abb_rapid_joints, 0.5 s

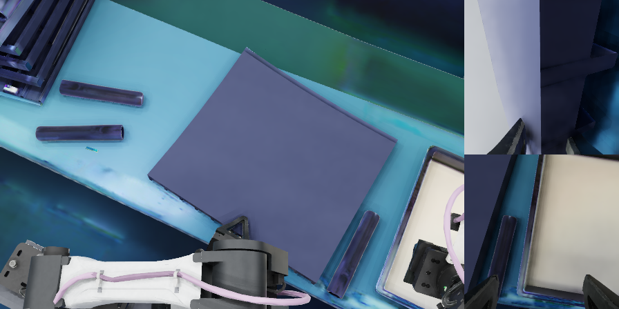R joints -16 80 30 -12 -12 -20, 290 -274 203, 51 8 -86, 14 -99 -1, 63. L joints -67 159 30 78 -54 48, 233 36 32, 89 -2 -46, -46 6 -89, 24. Camera 65 -25 959, 30 14 -94, 43 -90 0
T_ROB_R: MoveAbsJ [-15.6,79.8,30.1,-11.8,-12.3,-20.5], vmax, fine, tool0;
T_ROB_R: g_MoveTo 63.2;
T_ROB_L: MoveAbsJ [-66.6,159.1,30.5,78.3,-53.8,48.4], vmax, fine, tool0;
T_ROB_L: g_MoveTo 23.7;

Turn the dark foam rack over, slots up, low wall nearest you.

T_ROB_R: g_MoveTo 64.1;
T_ROB_L: MoveAbsJ [-65.2,141.7,22.1,70.0,-52.3,50.5], vmax, fine, tool0;
T_ROB_L: g_MoveTo 0.0;
